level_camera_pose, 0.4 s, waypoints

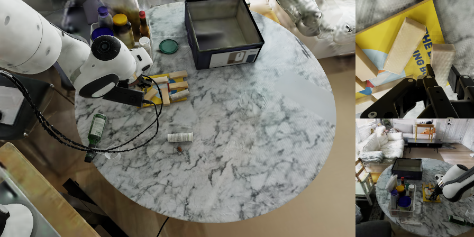R -146 738 521, 7 94 32, -97 -1 24, 25. Camera 774, 1 89 46, 100 -1 0
R464685380507594532403499524025

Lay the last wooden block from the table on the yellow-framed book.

R464686381508594533403500524038
